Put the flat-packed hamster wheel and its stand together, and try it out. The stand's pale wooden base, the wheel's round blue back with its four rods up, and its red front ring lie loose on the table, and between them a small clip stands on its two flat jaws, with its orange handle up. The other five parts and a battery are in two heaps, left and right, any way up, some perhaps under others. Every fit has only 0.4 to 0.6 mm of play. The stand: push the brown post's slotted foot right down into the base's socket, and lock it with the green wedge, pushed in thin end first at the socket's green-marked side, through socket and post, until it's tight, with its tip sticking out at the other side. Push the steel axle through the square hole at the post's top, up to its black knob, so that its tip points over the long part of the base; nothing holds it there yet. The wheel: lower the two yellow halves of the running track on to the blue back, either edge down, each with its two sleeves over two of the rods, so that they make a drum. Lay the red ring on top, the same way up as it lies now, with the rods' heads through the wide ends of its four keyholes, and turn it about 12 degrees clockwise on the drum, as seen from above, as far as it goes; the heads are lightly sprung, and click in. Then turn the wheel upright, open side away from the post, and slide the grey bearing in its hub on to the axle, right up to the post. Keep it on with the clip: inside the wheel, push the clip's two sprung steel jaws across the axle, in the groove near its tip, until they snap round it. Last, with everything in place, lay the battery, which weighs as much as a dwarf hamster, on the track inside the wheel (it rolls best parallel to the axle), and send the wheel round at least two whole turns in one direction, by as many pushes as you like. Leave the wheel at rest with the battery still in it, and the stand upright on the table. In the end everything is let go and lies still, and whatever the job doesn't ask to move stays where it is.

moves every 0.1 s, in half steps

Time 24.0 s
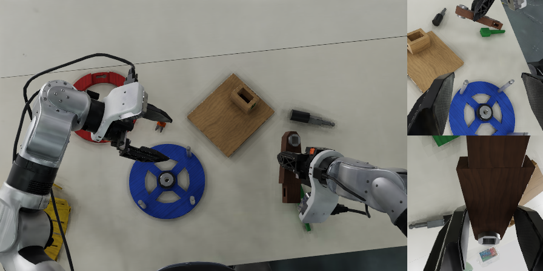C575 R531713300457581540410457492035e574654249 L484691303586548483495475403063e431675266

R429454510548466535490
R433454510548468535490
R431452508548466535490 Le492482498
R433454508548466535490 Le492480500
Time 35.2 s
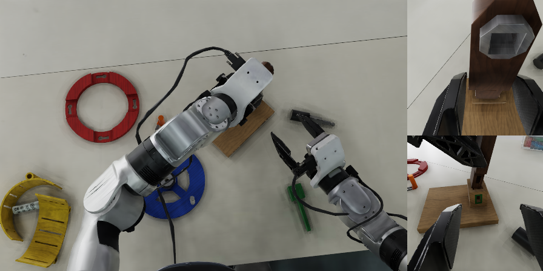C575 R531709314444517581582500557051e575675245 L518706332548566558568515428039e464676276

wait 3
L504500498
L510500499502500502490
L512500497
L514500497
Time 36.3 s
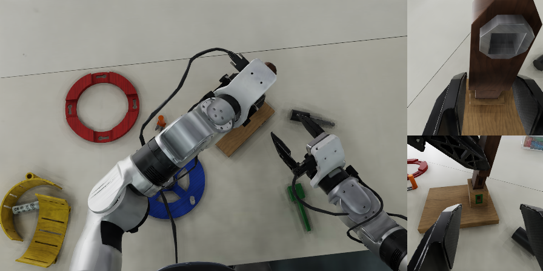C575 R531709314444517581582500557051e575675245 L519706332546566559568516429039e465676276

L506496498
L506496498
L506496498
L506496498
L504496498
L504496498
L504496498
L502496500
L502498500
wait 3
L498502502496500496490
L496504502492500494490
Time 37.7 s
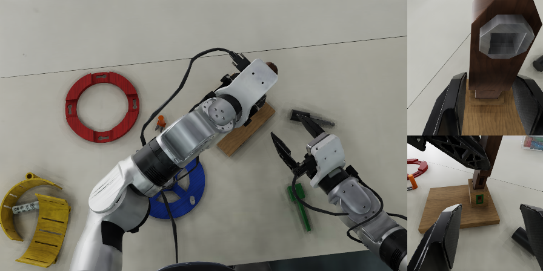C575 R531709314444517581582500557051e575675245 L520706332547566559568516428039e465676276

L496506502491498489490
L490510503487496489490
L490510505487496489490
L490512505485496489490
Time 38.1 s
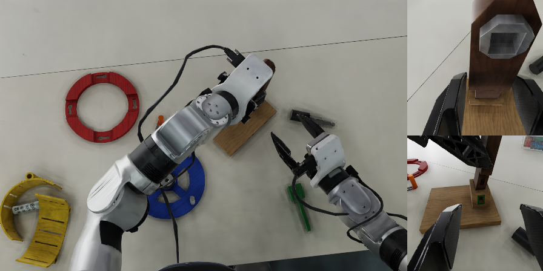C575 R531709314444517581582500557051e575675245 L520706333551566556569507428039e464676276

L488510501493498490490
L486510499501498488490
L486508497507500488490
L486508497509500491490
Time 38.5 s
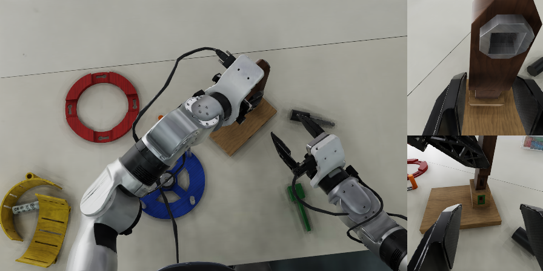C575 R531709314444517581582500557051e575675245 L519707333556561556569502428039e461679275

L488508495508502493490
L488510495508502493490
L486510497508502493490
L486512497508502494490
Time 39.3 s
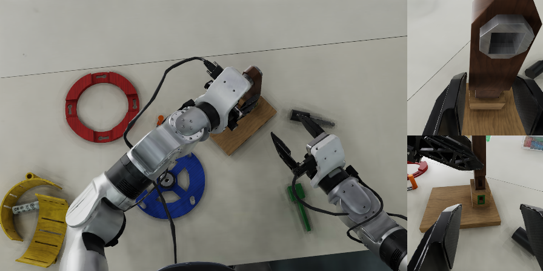C575 R531709314444517581582500557051e575675245 L518706332564548560567503426039e455686272

L490516499498490506490
L490518499496488506490
L490516499494490506490
L488518501494488508490
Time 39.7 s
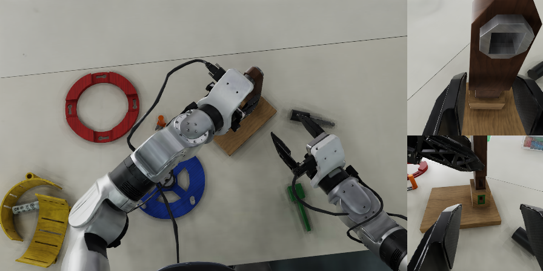C575 R531709314444517581582500557051e575675245 L518706332561548563570504429039e456686271

L490518499492496504490
L488518501492502504490
L490518499492504502490
L488518499
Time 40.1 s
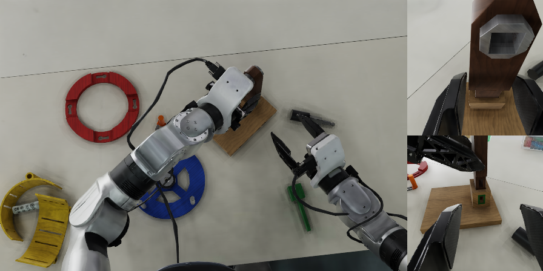C575 R531709314444517581582500557051e575675245 L518707332561549562570503428039e456686272

L488516499
L490516499
L490516499
L490516499
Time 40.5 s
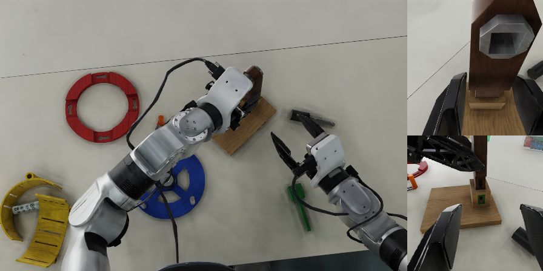C575 R531709314444517581582500557051e575675245 L518707332562549561569503428039e456686272

L492514500
L492512498
L494510498
L496506500
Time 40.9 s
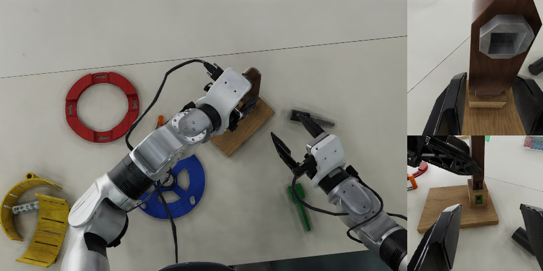C575 R531709314444517581582500557051e575675245 L517708331561551561570502428039e456686272

hold
hold
hold
L500510500
L498520500
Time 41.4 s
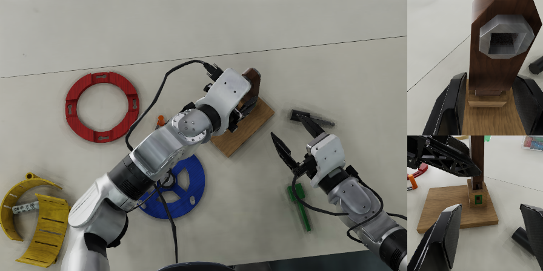C575 R531709314444517581582500557051e575675245 L517710331561551561570502428039e456686271

L498526500
L500524500500500500490
L500520500498500502490
L498518498
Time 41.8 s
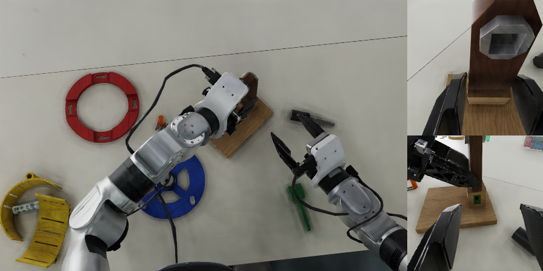C575 R531709314444517581582500557051e575675245 L516713331561552560570501429039e456688270

L500512498
L500508498
L500510498
L500508498
L500508498
L500508498
L500508498
L500508498
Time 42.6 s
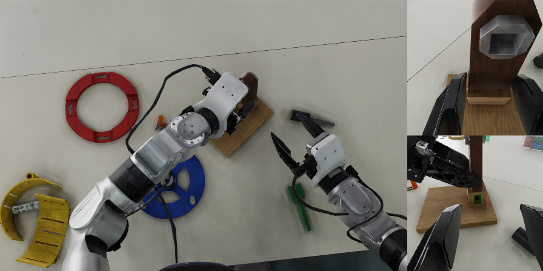C575 R531709314444517581582500557051e575674245 L516713331561551560570501428039e456688270

L498508498
L500508498
L500508498
L498508498
L498508498
R502502492507482486500 L498508498
R503504484512464471500 L498508498
R505504480518454461500 L498508498
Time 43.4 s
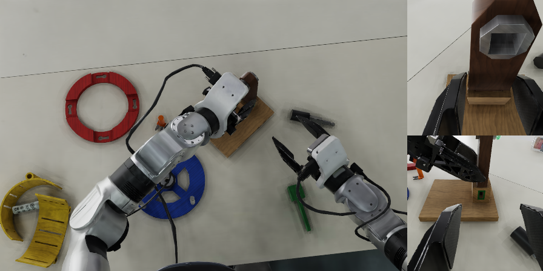C575 R531710313436520574574490567051e575673245 L516713331561551560570501428039e456688270

R503502478521450459500 L498508498
R503504476519450459500 L498508498
R505504476519450459500 L498508498
R507504478519450459500 L498508498
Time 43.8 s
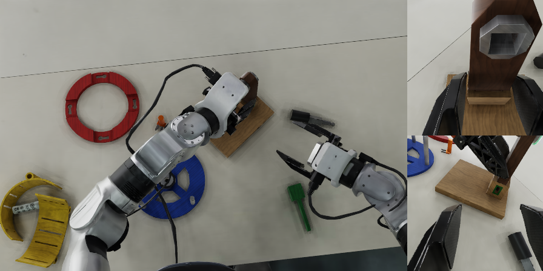C575 R531710308421531553544467584051e575671247 L516713331561551560570501428039e456688270

R509504479521450459500 L498508498
R509504479520450461500 L498508498
R507506478520450461500 L498508498
R507504478518450461500 L498508498
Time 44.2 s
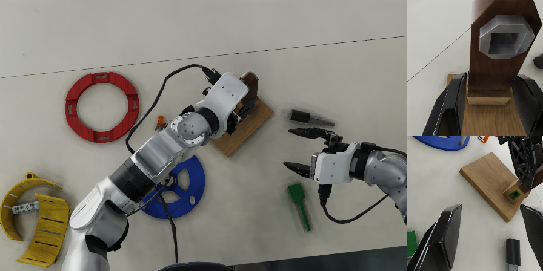C575 R531711304416545531506451587051e574671250 L516713331561551560570501428039e456688270

R507504478519450459500 L498508498
R507506478518452461500 L498508498
R507506478518452461500 L498508498
R509506481518450461500 L498508498
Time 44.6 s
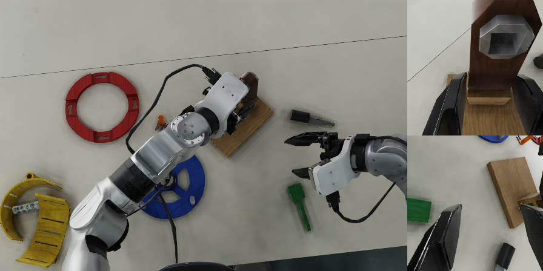C575 R532711299423563512467445577051e573670254 L516713331561551560570501428039e456688270

R509504481518450461500e491502517 L498508498
R509504481520450461500e493502516 L498508498
R509502481520450461500 L498508498
R509502483520450461500 L498508498
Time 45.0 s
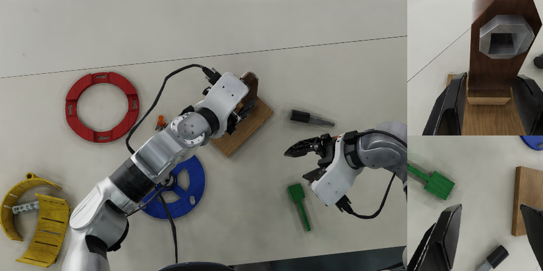C575 R535713296439579498434450556051e572669256 L516713331561551560570501428039e456688270

R503502480520448461500 L498508498
R505504480518448461500 L498508498
R505502480518448461500 L498508498
R507502482518450461500 L498508498
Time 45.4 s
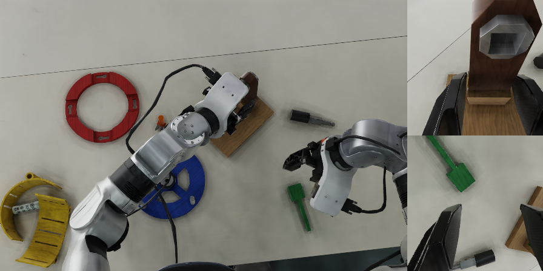C575 R536713292461592492410464526051e571667259 L516713331561551560570501428039e456688270

R505502480518448461500 L498508498
R507502480518448461500 L498508498
R505504480518448461500 L498508498
R505504482516454465500 L498508498
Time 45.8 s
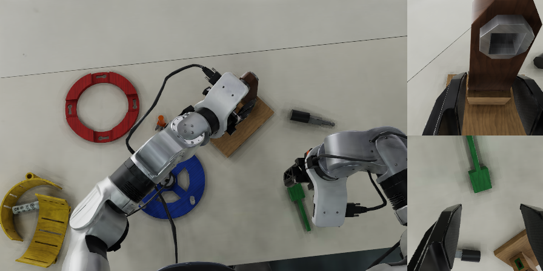C575 R537713288486599495401486493051e570665260 L516713331561551560570501428039e456688270

R503502486514460469500e495480510 L498508498
R503502490511470477500e496476508 L498508498
R503504490507478482500 L498508498
R503508490501490490500 L498508498
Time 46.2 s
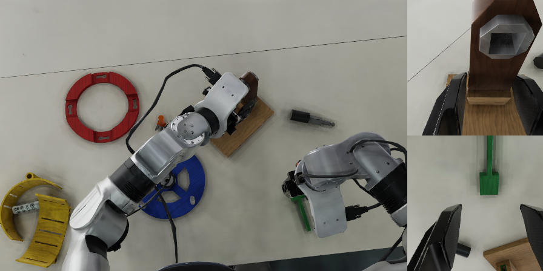C575 R538714286500600500403500475051e569662261 L516713331561551560570501428039e456688270

R500502498 L498508498
L498508498
L498508498
L498508498
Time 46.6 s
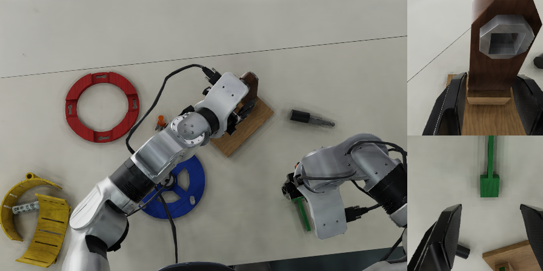C575 R538714286501600500403501474051e569662261 L516713331561551560570501428039e456688270

L498508498
L498508498
L498508498
L498508498
L498508498
L498508498
L498508498
L498508498
R498524500 L498508496
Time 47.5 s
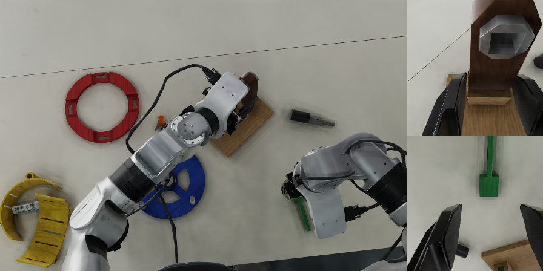C575 R537714286501600500404501473051e569663261 L516713331561551560570501428039e456688270

R498548500 L498508498
R502558504502500502500 L498508498
R503548510 L498508498
R503540510 L498508498
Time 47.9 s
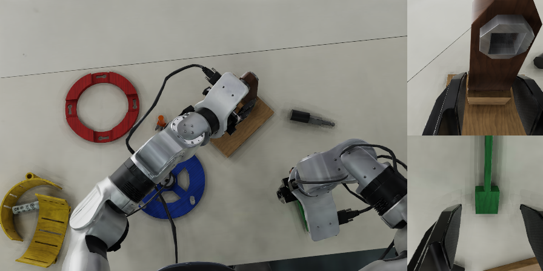C575 R537723285500600499404500473051e569668262 L516713331561551560570502428039e456688270

R504534508 L498508498
R506524506 L498508496
R504514504 L498508498
R504508502 L498508498
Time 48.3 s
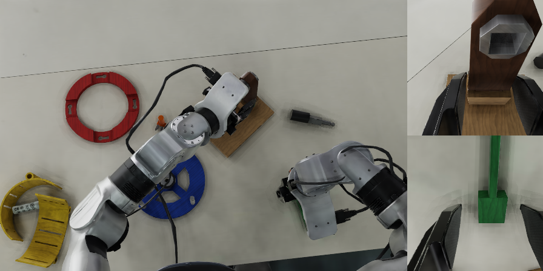C575 R538727286500600500403500474052e568670262 L516713331561551561570502428039e456688270

R502504502 L498508498
R502502502502500500460 L498508498
R502502500502500500460 L498508498
R502500500502500498463 L498508498
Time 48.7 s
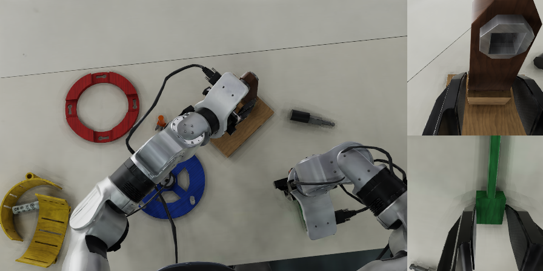C575 R537728286500600500403500474024e568671262 L516713331561551560570501428039e456688270

R502500500500500498477 L498508498
R502500500500500498477 L498508498
R502500500500500500477 L498508496
L498508498
L498506498
L498506498
L498508498
L500506498
L500506498
L498506498
L498506498
L500506498
L500506498
L498506498
L498506498
L500506498
R500488500498506500490 L500506498
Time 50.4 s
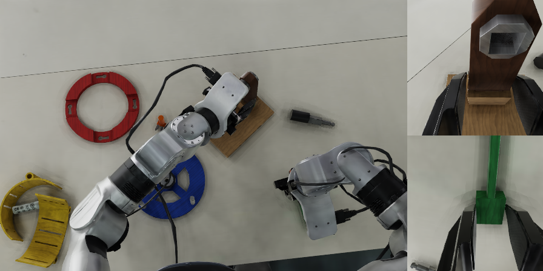C575 R538728287501600501403501474024e568670261 L516713331561551561570502428039e456688270

R500476500498510500490 L498506498
R498466500498512500490 L498506498
R498466498496512500490 L500506498
R500472500494530500490 L500506498
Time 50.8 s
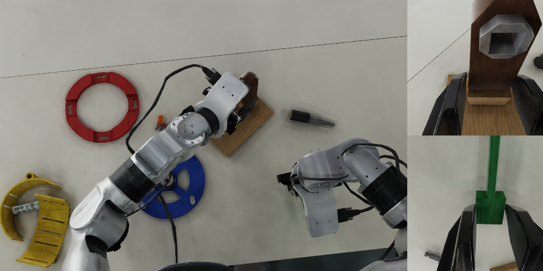C575 R539722288502600500402502482024e569667261 L516713331561551561570502428039e456688270

R502478504492550498490 L498506498
R504486506490564495490 L498506498
R504490508490568495490 L498506498
R506492508490568495490 L500506498
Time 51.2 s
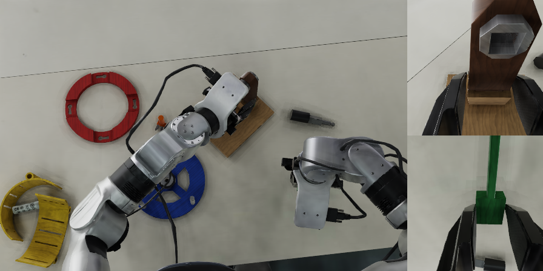C575 R540720289504600495402505519024e569665261 L516713331561551561570502428039e456688270

R505492510490568495490e498480504 L500506498
R505492510492568496490e498478506 L498506498
R507496508490568495490 L498506498
R506502504488568497490 L500506498
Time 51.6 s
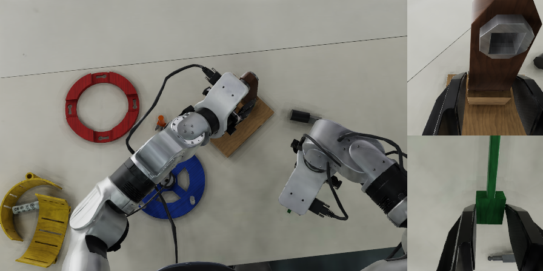C575 R541719292504599490418509556024e569663262 L516713331561551561570502428039e456688270

R505496510490568495490 L500506498
R505494510490568495490 L498506498
R505494512492570496490 L498506498
R505494512492570496490e491486513 L500506498
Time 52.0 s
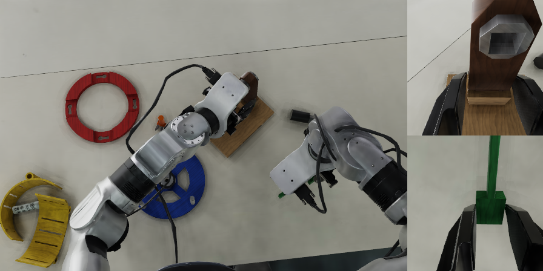C575 R543718294501599484447514584024e568663263 L516713331561551561570502428039e456688270

R503492514492568496490e489484515 L500506498
R505496510490568495490 L498506498
R508500506488570495490 L498506498
R505496512490570495490 L500506498
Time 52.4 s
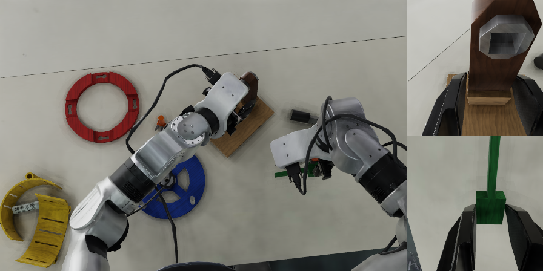C575 R544717296497598480486520597024e566662265 L516713331561551561570502428039e456688270

R503494514490568495490 L500506498
R501496516492568496490 L498506498
R501496518492568494490e479486523 L498506498
R491504523494552496490e472488528 L500506498
